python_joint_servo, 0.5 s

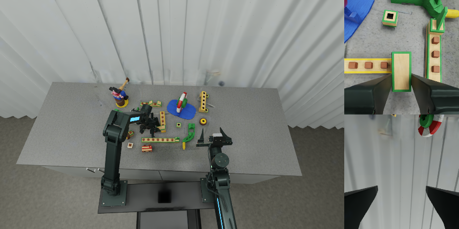R joints 1 0 2 0 1 -2, 245 -253 305, 100 1 -4, -1 100 -2, 86. L joints -20 130 75 -20 27 -115, 373 31 49, 0 -50 -87, -100 -4 2, 31. Camera -93 -45 1137, 46 -1 -89, -3 -100 -1
right.servo_j([0.020, 0.008, 0.035, -0.003, 0.019, -0.027])
right.gripper.move(0.086)
left.servo_j([-0.357, 2.274, 1.308, -0.353, 0.469, -2.012])
left.gripper.move(0.031)

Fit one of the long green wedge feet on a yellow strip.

left.servo_j([-0.347, 2.289, 1.296, -0.317, 0.475, -2.011])
left.gripper.move(0.016)
